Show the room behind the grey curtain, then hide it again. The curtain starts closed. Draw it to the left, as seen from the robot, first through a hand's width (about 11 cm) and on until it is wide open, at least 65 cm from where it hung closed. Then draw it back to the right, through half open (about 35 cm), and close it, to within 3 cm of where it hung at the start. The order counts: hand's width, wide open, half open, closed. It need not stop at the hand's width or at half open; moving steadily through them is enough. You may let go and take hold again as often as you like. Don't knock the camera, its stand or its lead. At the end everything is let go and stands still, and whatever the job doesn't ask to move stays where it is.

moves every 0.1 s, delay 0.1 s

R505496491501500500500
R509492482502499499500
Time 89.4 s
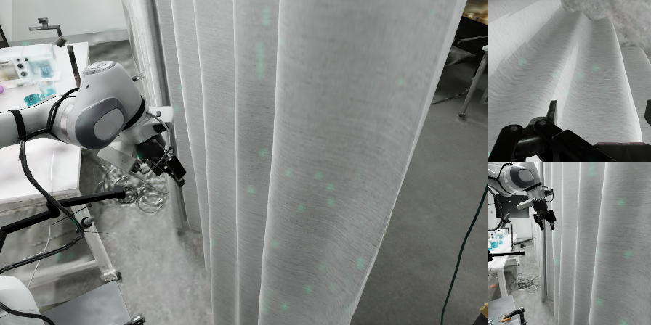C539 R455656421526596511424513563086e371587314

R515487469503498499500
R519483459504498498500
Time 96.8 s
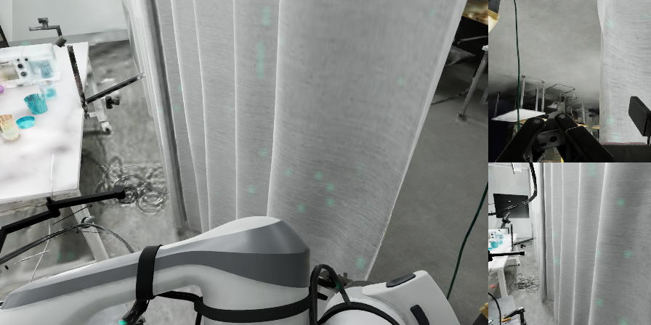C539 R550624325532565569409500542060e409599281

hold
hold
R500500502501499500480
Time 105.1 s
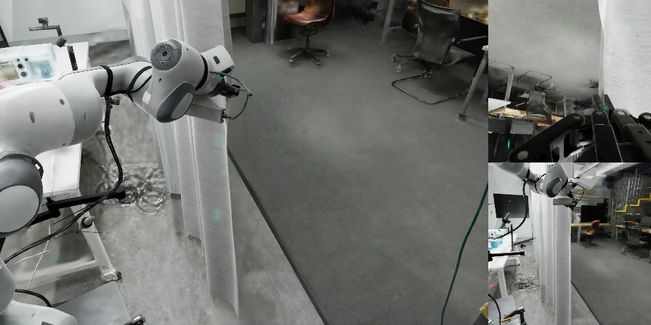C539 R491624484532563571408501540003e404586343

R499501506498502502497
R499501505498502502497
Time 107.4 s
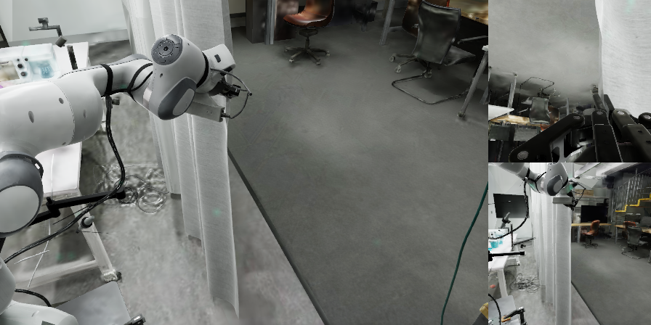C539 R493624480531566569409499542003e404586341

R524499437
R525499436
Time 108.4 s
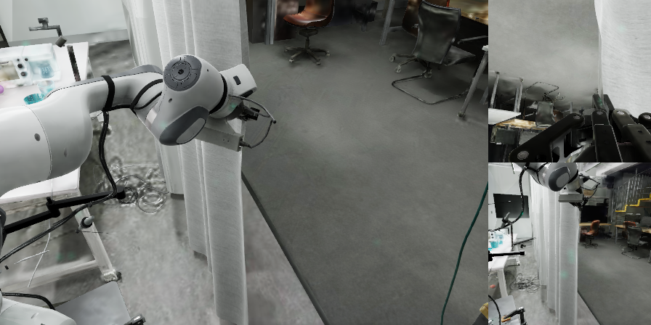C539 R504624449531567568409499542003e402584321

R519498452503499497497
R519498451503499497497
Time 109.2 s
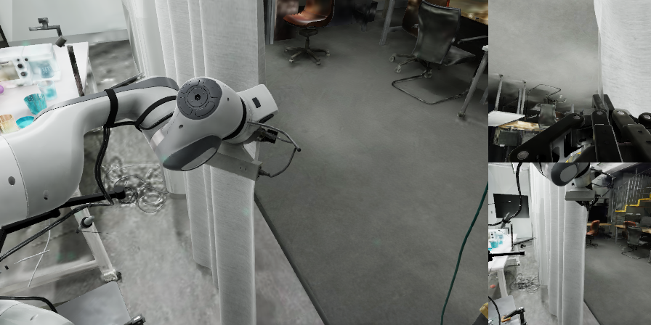C539 R513624425530567568409498542003e401586308

R517498457503500496497
R518497455503500496497
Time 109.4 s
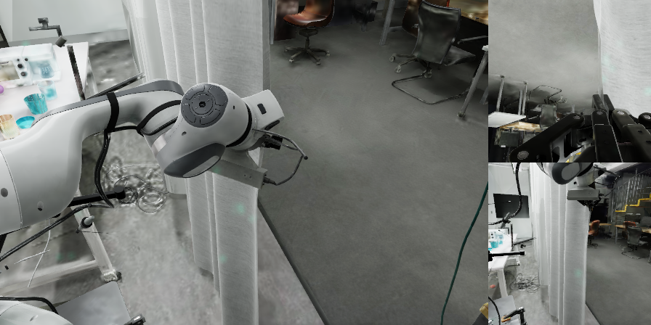C539 R516624418530567568409498542003e400586306

R519497454503500496497
R520497451503500496497
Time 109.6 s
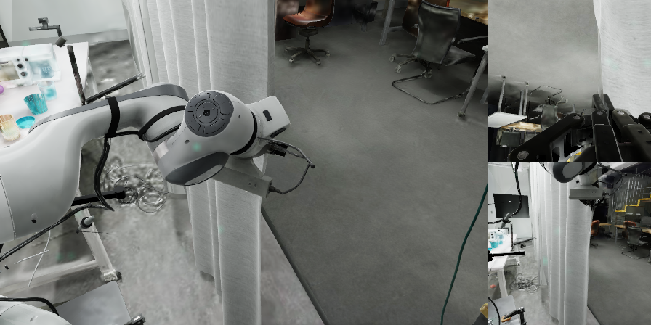C539 R518624413530567568409498542003e400587303

R517497458503499496497
R518497457503499495497
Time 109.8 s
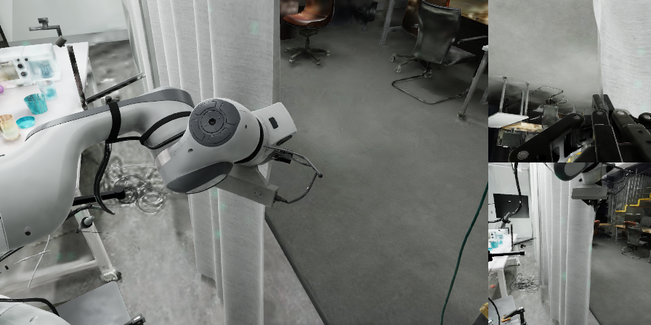C539 R520624406530567568409497542003e399587301

R518497456503499495497
R519497454503499496497
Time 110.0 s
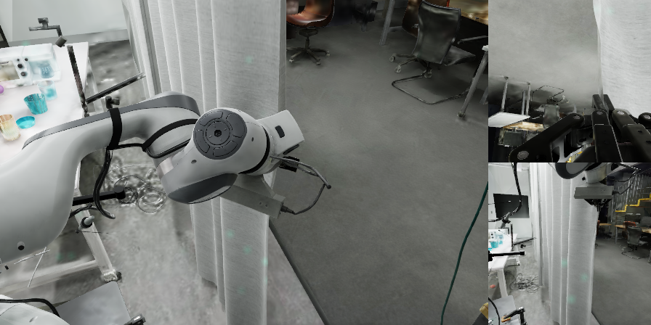C539 R522624401530567568409497542003e399588299

R516497461502499496497
R516497460502499496497
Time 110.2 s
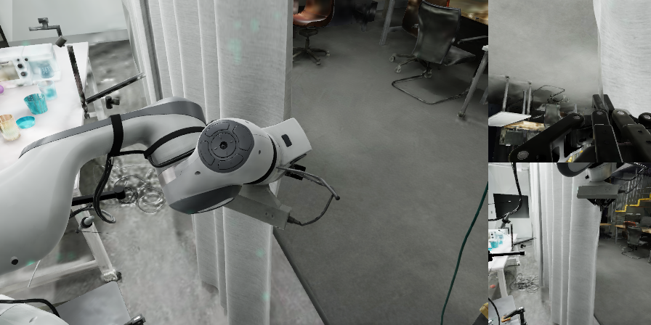C539 R525624394530567568409497542003e399589297

R517497459502499496497
R518497456502499496497
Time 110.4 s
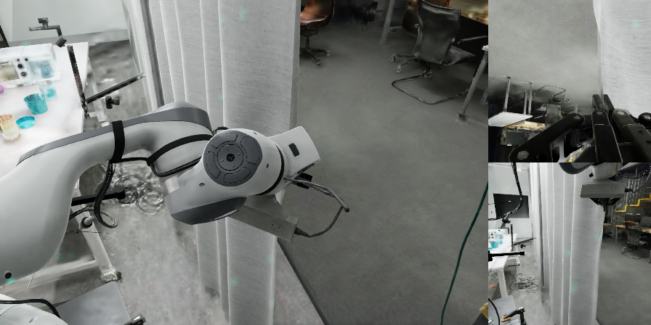C539 R527624388530567568409497542003e398589295

R515497463502499496497
R516497462502499495497
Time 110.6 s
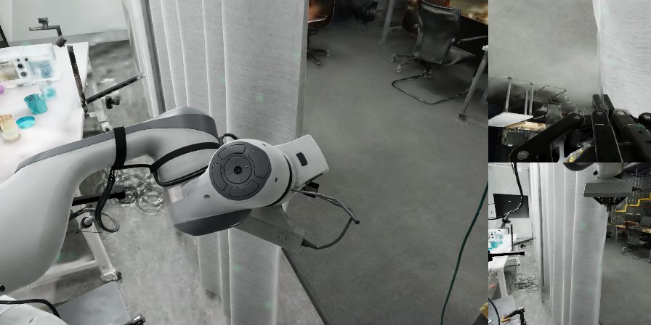C539 R530624381530567568409497542003e399590294

R516497461502499495497
R517497458502499495497
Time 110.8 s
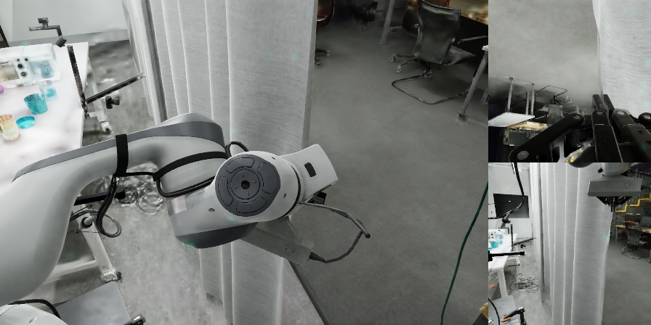C539 R531624377530567568410497542003e399590293

R515497465502499495497
R515497463502499495497
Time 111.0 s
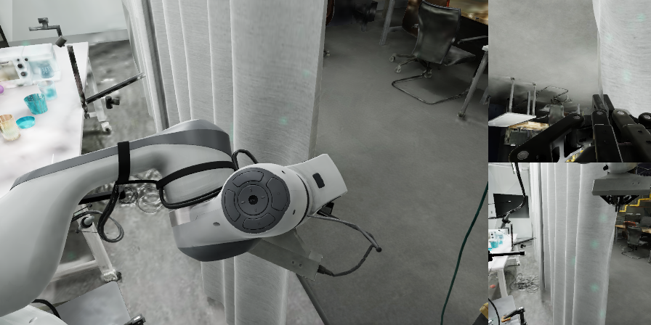C539 R534624370530567568410497543003e399591292

R515497463502499496497
R516497460502498496497
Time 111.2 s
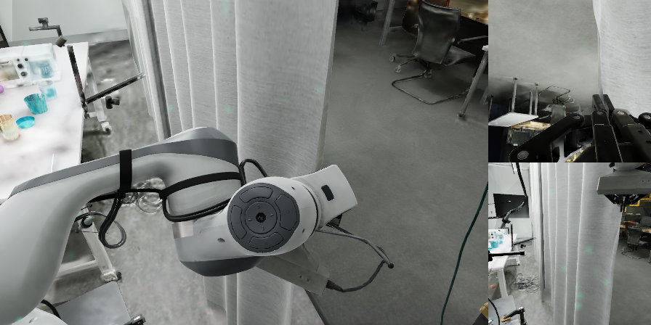C539 R536624364531567568410497544003e399591291

R513497468502498496497
R513497468502497496497
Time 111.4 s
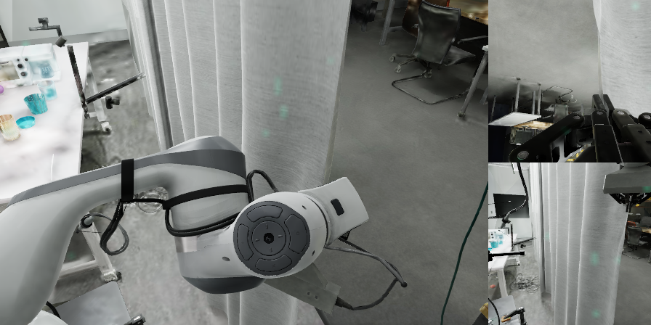C539 R539624357532566568410498544003e400592290

R513497468502497496497
R514497465502496497497
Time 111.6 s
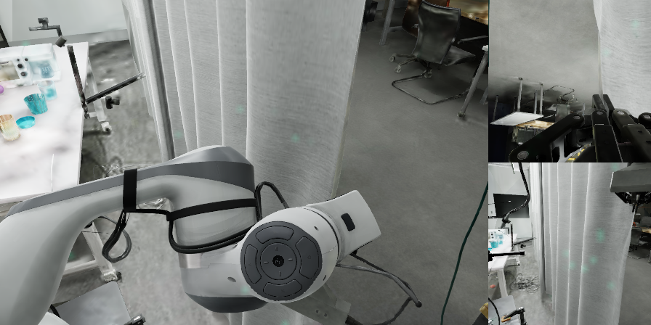C539 R541624352532566568410498544003e401592289

R512497471501496497497
R513497469501497497497
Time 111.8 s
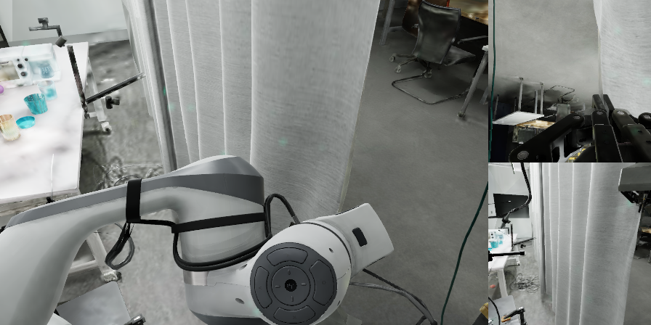C539 R543625346532566568410498544003e402593289

R513497468501497497497
R514497464501497497497
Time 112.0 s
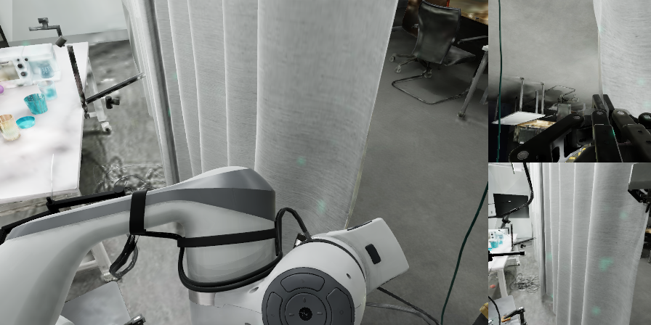C539 R545625340532566568410498544003e404593288

R512497471501497497497
R511497472501497497497
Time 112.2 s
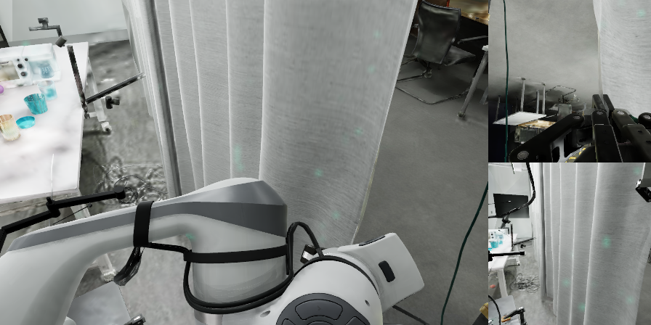C539 R547625334532566568410497544003e406594287

R511497474501497497497
R509497478501496497497
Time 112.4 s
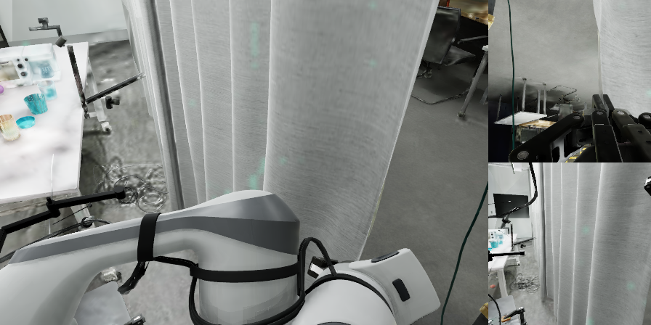C539 R549625330532566568410497545003e407595287

R508497481501496496497
R505497489501496496497
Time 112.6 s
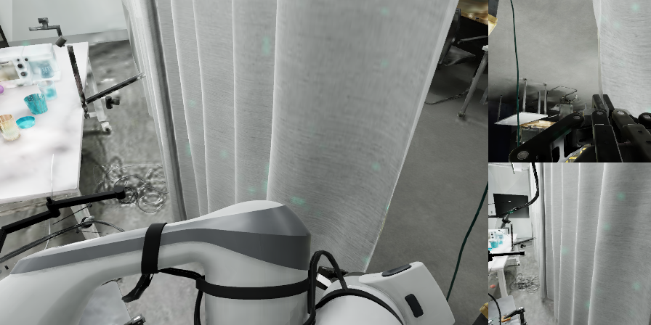C539 R550625326532566568410497544003e409595286

R503497495501497496497
R503497495501497496527
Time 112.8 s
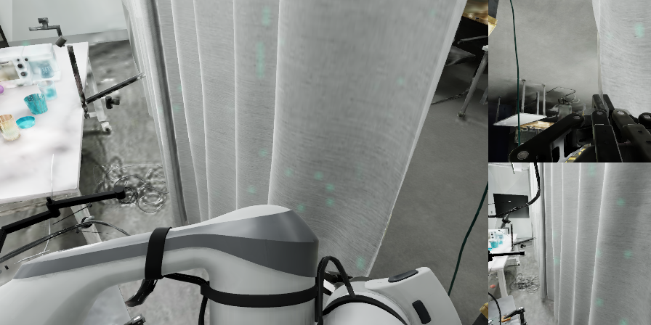C539 R550625326531566568410497544003e410595286

R503497495501498495527
R503497495501498495526
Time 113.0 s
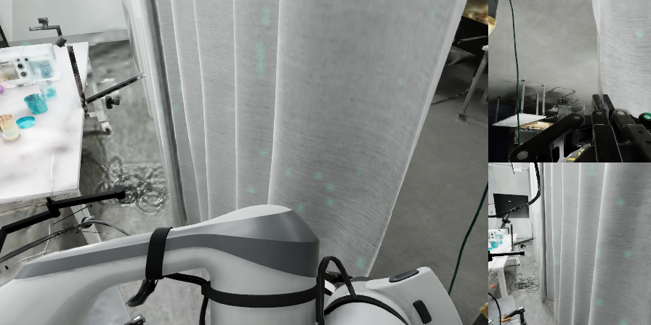C539 R551625324531567567410497544017e410595286

R501495501502497496513
R500495507503496496500
